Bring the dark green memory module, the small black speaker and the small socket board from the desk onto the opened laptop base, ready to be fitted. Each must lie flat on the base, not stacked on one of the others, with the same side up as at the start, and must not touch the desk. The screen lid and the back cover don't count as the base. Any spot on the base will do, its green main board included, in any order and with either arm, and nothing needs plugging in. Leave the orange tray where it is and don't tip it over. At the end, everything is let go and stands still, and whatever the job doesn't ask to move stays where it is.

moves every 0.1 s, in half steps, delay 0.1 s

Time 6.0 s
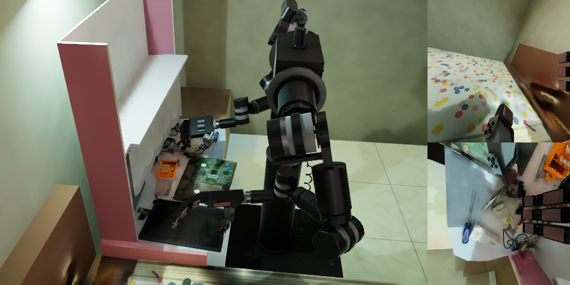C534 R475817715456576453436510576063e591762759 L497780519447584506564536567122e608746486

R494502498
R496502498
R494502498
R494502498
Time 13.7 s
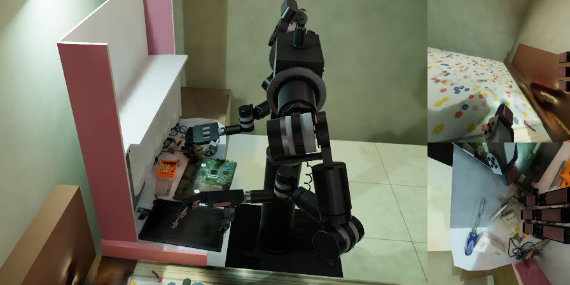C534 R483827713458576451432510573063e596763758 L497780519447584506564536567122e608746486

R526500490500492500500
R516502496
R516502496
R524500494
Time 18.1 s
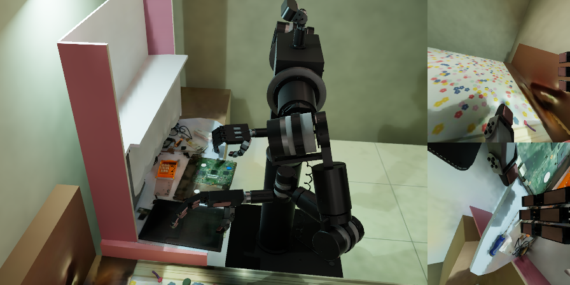C534 R515827711451560436418495557058e621758769 L497780519447584506564536567122e608746486

R498506504498496508500
R496504502500496510500
R496504502500496508500
R496504500498496506500e510502478
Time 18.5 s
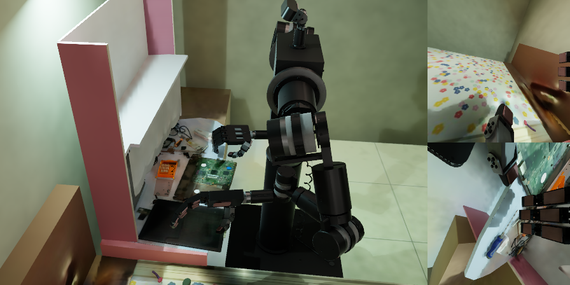C534 R514828712449555434417489555059e620759767 L497780519447584506564536567122e608746486

R496502500498496506500e516504472
R500504504500498506500
R498504502500496506500
R496504500498496506500
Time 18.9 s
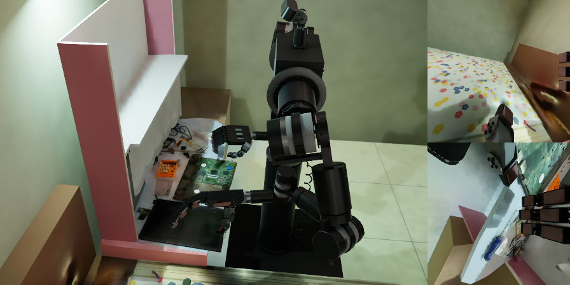C534 R514828712449552432416486552059e621759763 L497780519447584506564536567122e608746486

R496504502498496506500e502506472
R496504500500496506500e506506466
R498504504500498506500
R496504502498496506500
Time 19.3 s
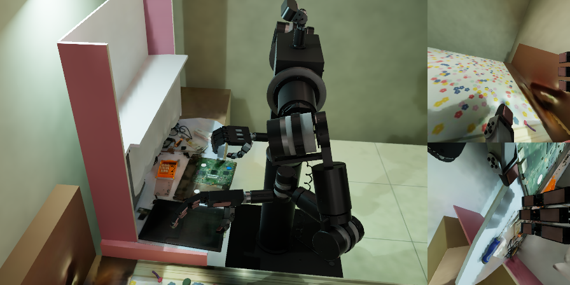C534 R513829712448548429415483550059e620760759 L497780519447584506564536567122e608746486

R496504502498498506500
Re504504468
Re510502474
hold
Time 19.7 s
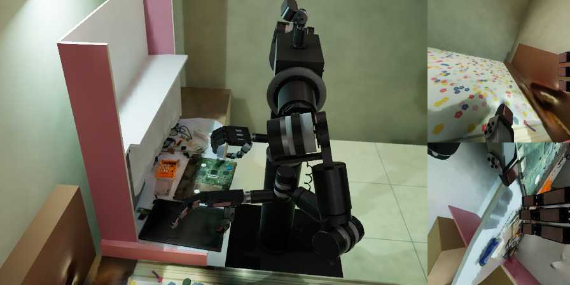C534 R512829712448546428415480549059e618761756 L497780519447584506564536567122e608746486

hold
hold
hold
hold
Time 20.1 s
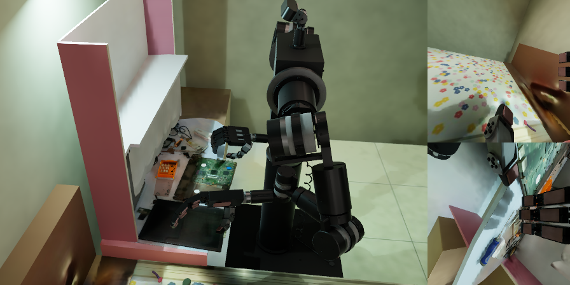C534 R512829712448546428415480549059e619761756 L497780519447584506564536567122e608746486

hold
hold
R496492500504504488505
R492484500508510476505
R494476504506512474506
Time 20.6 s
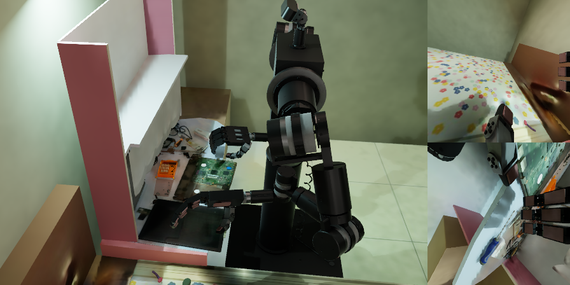C534 R511829712450552431415485551063e623760756 L497780519447584506564536567122e608746486

R494476502506512474506
R486480502506512474507e544488450
R478484500504512476506
R484488502502510486500
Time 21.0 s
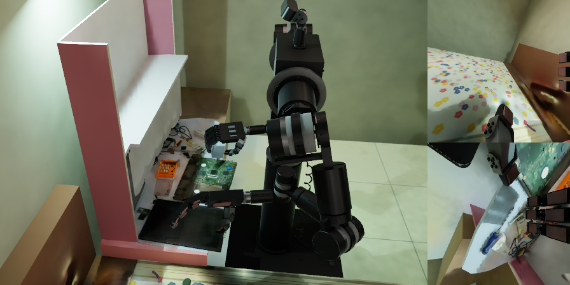C534 R509825712456566439418499557074e633757751 L497780519447584506564536567122e608746486

R482494500500508492500
R474498500502506494500
R472496500500506494500
R472496500500506494500
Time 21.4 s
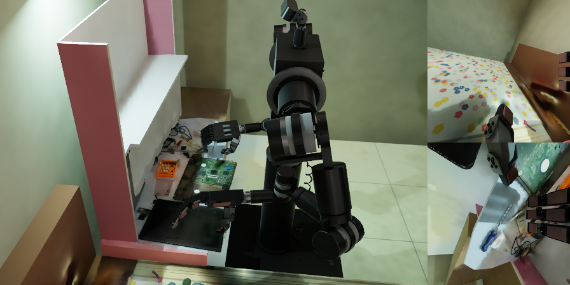C534 R504824713458570442421504562075e633757740 L497780519447584506564536567122e608746486

R476496498500506496500
R476500498500506496492
R474502500502506496492
R472500500
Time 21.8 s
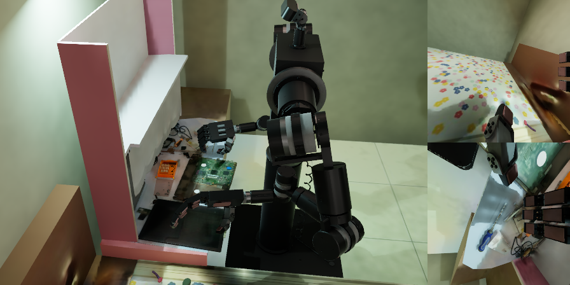C534 R499824712458572444424506565066e629757732 L497780519447584506564536567122e608746486

R472500498500504498500
R474500500500506496500
R474500500500506496500
R476500500
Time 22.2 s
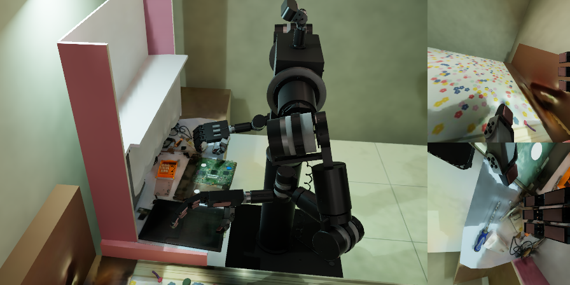C534 R493824712458573447427508568066e625758725 L497780519447584506564536567122e608746486

R486498498
R488500500500502498496
R484502500
R484500500500504498500
